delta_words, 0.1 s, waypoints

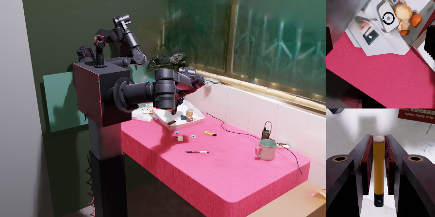R 77 775 2041, -9 92 39, -64 24 -73, 12. L -235 503 2192, 22 95 20, 95 -17 -25, 86. Camera 861, 0 34 94, 100 0 0

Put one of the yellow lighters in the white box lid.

R down 1 away 1 tipaway 0 close 6 L left 2 away 2 tipaway 0
